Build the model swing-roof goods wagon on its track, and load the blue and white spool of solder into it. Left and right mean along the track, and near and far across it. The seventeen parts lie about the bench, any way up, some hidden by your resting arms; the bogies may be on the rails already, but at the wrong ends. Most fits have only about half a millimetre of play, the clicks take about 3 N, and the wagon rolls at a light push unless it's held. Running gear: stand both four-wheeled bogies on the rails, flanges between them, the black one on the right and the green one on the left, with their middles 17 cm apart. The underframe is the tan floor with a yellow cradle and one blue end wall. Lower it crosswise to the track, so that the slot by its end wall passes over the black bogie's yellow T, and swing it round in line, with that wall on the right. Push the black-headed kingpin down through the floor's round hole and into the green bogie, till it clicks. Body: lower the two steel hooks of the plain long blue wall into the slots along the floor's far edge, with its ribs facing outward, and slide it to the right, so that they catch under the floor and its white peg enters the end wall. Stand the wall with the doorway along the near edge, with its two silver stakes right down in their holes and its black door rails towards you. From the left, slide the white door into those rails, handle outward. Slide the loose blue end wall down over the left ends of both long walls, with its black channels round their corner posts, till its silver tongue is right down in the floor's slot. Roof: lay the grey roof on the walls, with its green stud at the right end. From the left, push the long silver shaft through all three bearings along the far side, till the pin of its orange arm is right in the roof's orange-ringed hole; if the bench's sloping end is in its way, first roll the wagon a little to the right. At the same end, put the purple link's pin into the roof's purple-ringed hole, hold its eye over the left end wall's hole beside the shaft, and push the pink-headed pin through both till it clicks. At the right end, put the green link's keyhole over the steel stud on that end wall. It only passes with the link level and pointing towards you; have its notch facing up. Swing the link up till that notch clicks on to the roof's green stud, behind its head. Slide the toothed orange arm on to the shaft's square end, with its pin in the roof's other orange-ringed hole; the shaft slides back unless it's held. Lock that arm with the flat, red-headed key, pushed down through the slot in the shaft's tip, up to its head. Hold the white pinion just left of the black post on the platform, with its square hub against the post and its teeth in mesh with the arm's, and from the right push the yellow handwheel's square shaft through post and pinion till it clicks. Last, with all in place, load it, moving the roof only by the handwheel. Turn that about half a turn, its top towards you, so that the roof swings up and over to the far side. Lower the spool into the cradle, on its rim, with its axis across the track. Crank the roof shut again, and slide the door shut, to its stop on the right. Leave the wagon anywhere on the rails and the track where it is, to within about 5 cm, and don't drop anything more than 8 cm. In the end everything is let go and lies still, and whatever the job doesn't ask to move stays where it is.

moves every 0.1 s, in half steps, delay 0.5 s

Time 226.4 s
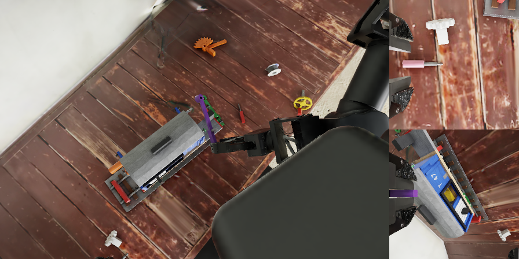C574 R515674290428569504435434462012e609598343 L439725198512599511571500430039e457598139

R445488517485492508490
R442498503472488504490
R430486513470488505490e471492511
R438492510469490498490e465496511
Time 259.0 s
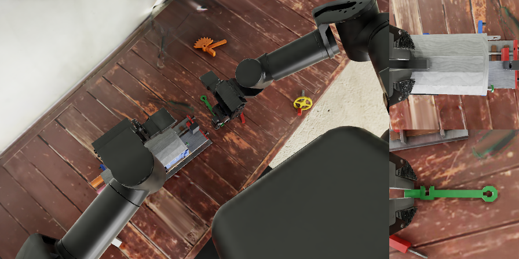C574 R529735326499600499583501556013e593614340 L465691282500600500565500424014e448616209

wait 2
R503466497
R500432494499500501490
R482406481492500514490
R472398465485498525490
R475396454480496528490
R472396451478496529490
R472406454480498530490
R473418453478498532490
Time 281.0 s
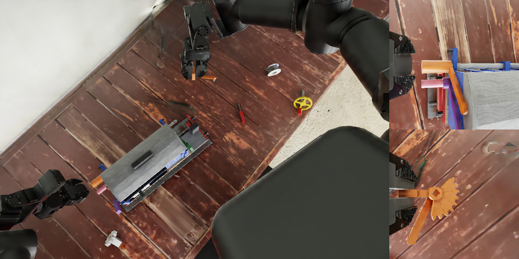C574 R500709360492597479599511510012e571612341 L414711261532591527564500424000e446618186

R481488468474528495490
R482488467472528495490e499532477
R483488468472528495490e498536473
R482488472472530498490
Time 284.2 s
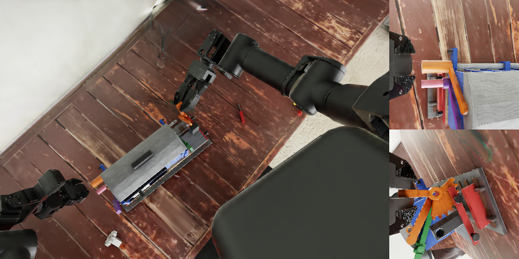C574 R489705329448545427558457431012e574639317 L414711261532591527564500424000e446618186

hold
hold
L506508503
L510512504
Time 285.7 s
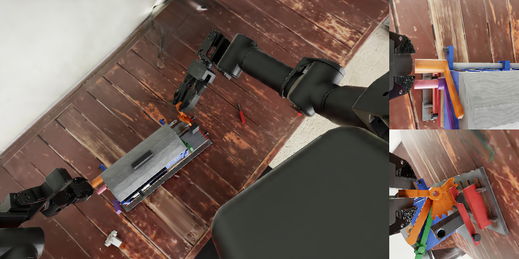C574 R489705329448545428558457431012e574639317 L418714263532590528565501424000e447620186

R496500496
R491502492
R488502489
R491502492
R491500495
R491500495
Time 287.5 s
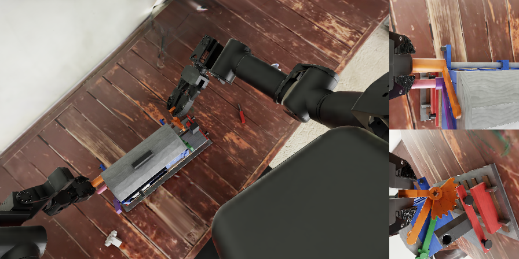C574 R484705324448545428558456431012e570641313 L418715263532590528565500424000e448620186

R490502493
R491500492
R493500493
R493500493
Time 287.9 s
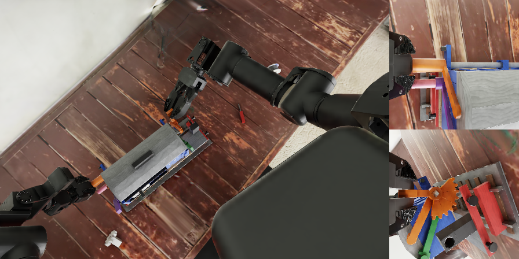C574 R481705322448545427558457431012e569641312 L418714263532590528565500424000e448620186

R493500493
R493500493
R494500495
R496500496
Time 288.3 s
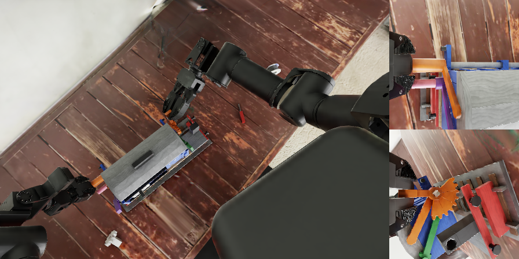C574 R480705321448545428558457431012e568642311 L418714263532590528565500424000e448620186

R496500496
R496500496
R496500496
R496500496
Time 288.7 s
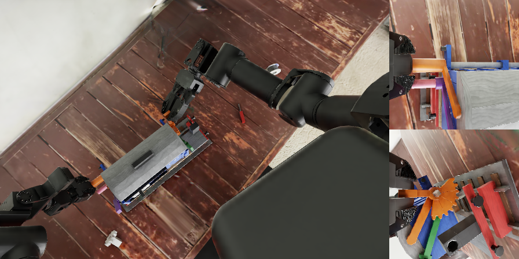C574 R479705321448545428558456431012e568642311 L418714263532590528565500424000e448620186

R497500497
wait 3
R496500496 L499498499
R494500495 L497498497
R494500495
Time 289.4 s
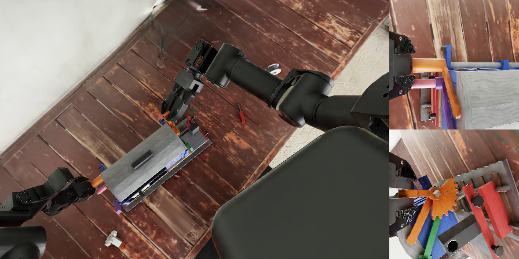C574 R479705320448545428558457431012e568642311 L418715263532590528565500424000e447620186

R496500496
R497500497
R497500497
R497500497
R497500497
R497500497
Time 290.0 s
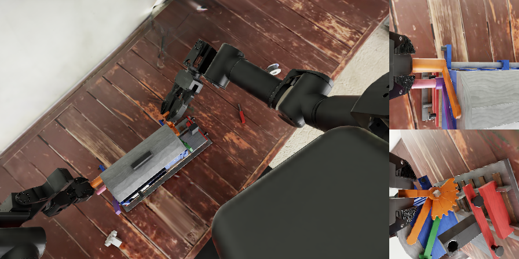C574 R479705320448545428558456431012e568642310 L418715263532591528565500424000e447620186

R497500497
R499500499500502500519
R500500500500500500519
R503500500500500500516
R504500504500500500507
R502500504
R503502506
R503500506
R502498504
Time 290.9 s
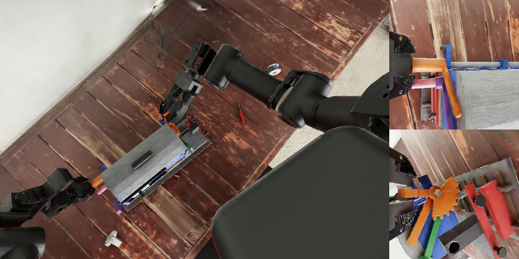C574 R478705319448545427558456431028e568642310 L418714263533590528565500424000e447620186

hold
hold
hold
hold
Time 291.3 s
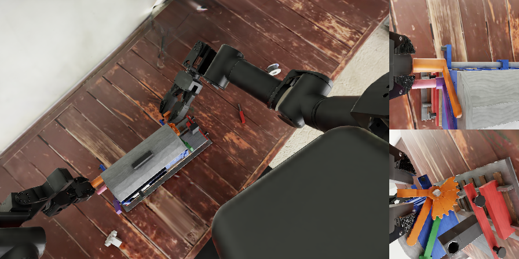C574 R478705320448545427558456431029e568642310 L418714263533590528565500424000e447620186

hold
R518480522 L491470492
R534460543 L483440484
R554476539516494498509 L490452464500510508540
R568504515527486495509 L511480447500522514540
R549510494517488497506 L520502456499518510538
R548516490518486495500 L527518454498518511520
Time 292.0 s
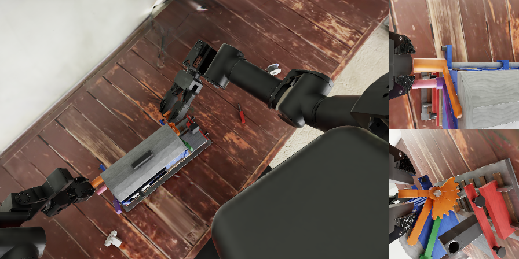C574 R480703321448544427558456432029e570642311 L418713262533590527564500423000e447619184

R556524487525482496500 L535526448499524516509
R545520490520488497500 L531524452497520509500
R548520487523488496500 L531524450496520510500
R558524488528482496500 L534524447499526516500
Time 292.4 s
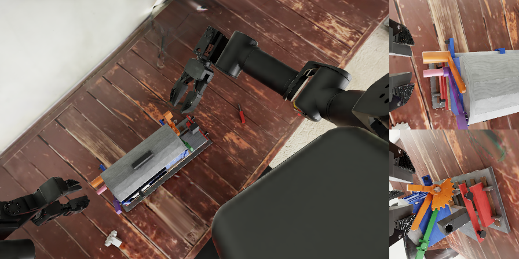C574 R491701327452553430561463430037e580641314 L417706255529592525557505418037e446615175

R545520487520486497500 L528522455497520509500
R542518487520486497500 L527522457496520510500
R555522488528482496500 L530522451499528518500
R565528487532480495500e571474509 L539528438496532519500
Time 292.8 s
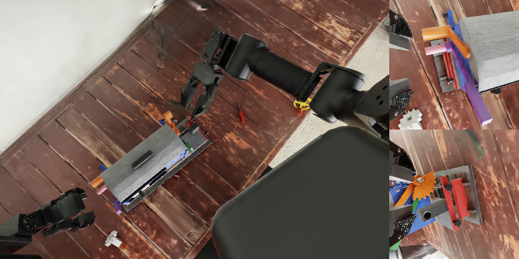C574 R500704326460566436567473431037e590641313 L422709247523595521543510410045e447613167

R562526481532480495500e571466515 L539528441496532516500
R562524484534478493500 L537524449498532517500
R557524480531478493500 L534522449496530519500e517490464
R553522481530478495500 L531520455498530517500
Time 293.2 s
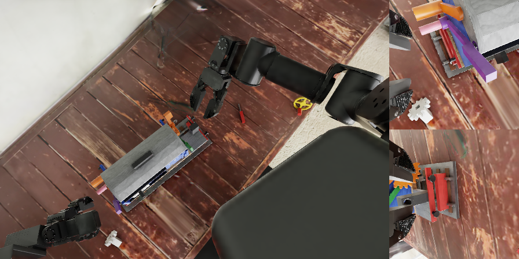C574 R511709325469578445574483435037e600640313 L427713238515597518525513404045e448610160

R552520483532478495500e547464511 L528520458499530516500
R549518483532480495500e543464513 L524518460498530517500
R548518482531478493500 L527518462498530517500
R543518480530478495500 L524514468498530517500
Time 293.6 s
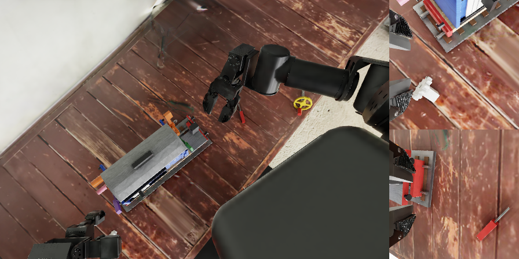C574 R523714324479590463582496443037e613634314 L433718228504599513501513401045e451606153

R541516483530480495500 L522514468496530519500
R539516482530480495500 L518512473496532519500
R536516482530480495500 L518512475498532517500
R535514481530480495500 L515510478498532517500
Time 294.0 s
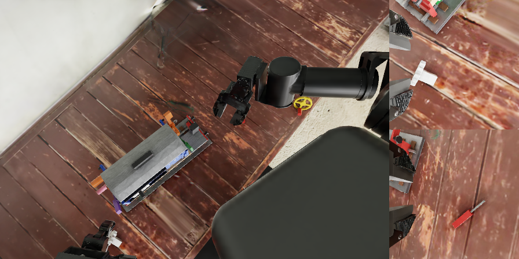C574 R533718323487598484590505456037e621628315 L437721222493599514477512403045e453604148

R533514482530480495500 L518510478496530519500
R529514484529480492500 L514508485497518509500
R529514484529480492500 L511506488
R524514484530480495500 L501502493
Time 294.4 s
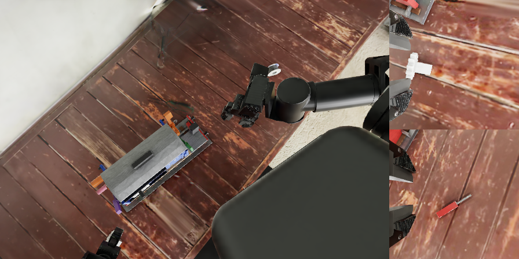C574 R541720323491599507595511471037e625626314 L439722218482597516454506411045e454603145

R525514485528480493500 L500502494
R517512485515488495500 L500502494
R515510487517490494500 L500502494
R513506495528484493500 L500502494
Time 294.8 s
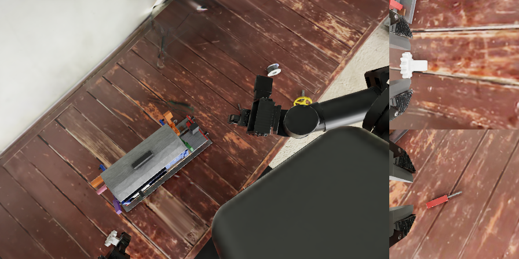C574 R546722323492595530599512488037e628626311 L441723216477596517442501418045e455602144

R517512488528480493500
R518512490531480493500
R517510491531482493500e506518453
R518512487529482492500e506516450
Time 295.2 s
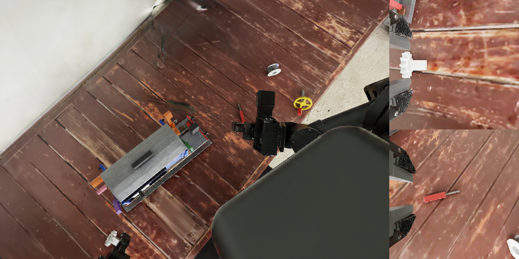C574 R549723322491588547600510501037e628628306 L441723215477596517442501418045e455602143

R515510492517490494500
R511510494
hold
hold
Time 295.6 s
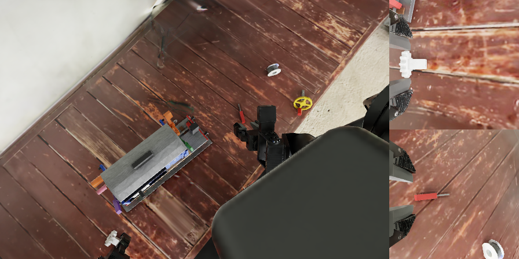C574 R550723322486575565598504517037e628631301 L441723215477596517442501418045e455602143

hold
hold
R497518509
R493530519
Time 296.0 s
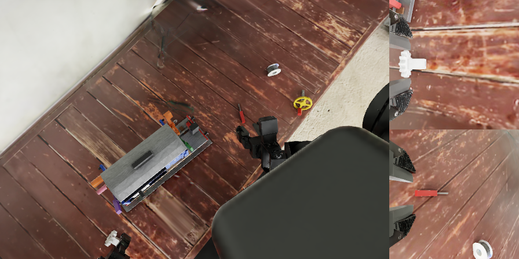C574 R552724321485570569598500521037e628633296 L441724215477596517442501418045e455602143

R494528527
R494522524
R496514516
R496510513
R495510514
R495510514
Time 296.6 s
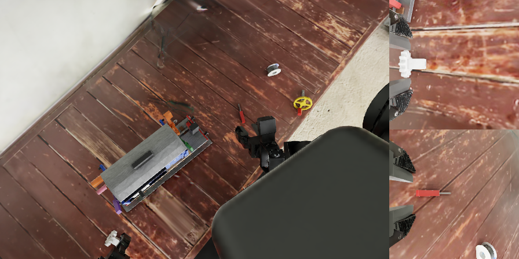C574 R552729323484571569598500522037e627634296 L441724215477596517442501418045e455602143

R495510514
R495510514
R495508514
R496504510500500500463
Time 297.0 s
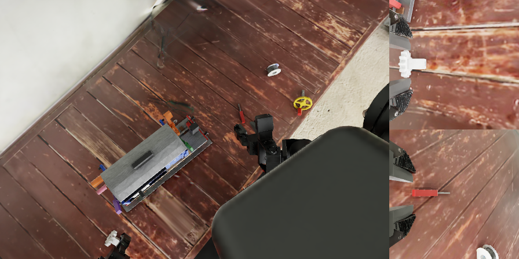C574 R552732325485571569598500522037e626635296 L441724215477596517442501418045e455602143

R496502504500500500463
R497500503500500500472e503500491
R497500503500500500490
R501500501500500500489
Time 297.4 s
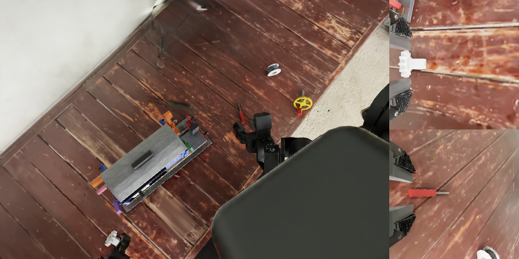C574 R551734328485571569598500522037e625636295 L441724215477596517442501418045e455602143

R500500500500500500489
hold
hold
hold
